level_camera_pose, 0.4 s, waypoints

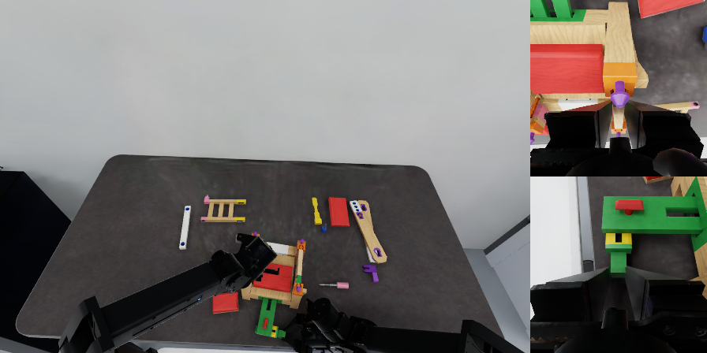R 68 868 176, -69 72 11, 18 1 98, 16. L -33 768 333, 7 86 51, -99 -1 15, 12. Camera 886, 1 75 66, 100 -2 0
R517717294431572511518501598016 L492692333507586551401499515012

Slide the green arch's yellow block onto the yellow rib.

R516718294431571511517501599000 L492692333507586551401499515000
